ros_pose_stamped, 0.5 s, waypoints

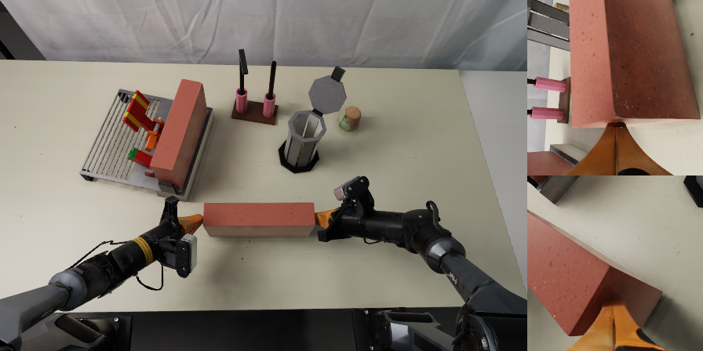R 229 -163 110, 32 65 -69, 50 -73 -46, 0. L 231 95 104, 58 -64 -51, -61 7 -79, 0. Camera 0 1 847, 41 -6 -91, -3 -100 5
right_pose: {position: {x: 0.2293, y: -0.1631, z: 0.1099}, orientation: {x: -0.898, y: -0.196, z: -0.243, w: 0.309}}
right_gripper: {position: 0.0000}
left_pose: {position: {x: 0.2313, y: 0.0955, z: 0.1037}, orientation: {x: -0.476, y: 0.727, z: -0.489, w: 0.078}}
left_gripper: {position: 0.0000}

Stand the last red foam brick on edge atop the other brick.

right_pose: {position: {x: 0.2267, y: -0.1580, z: 0.1130}, orientation: {x: -0.893, y: -0.202, z: -0.249, w: 0.316}}
left_pose: {position: {x: 0.2285, y: 0.0888, z: 0.1102}, orientation: {x: -0.469, y: 0.723, z: -0.502, w: 0.072}}
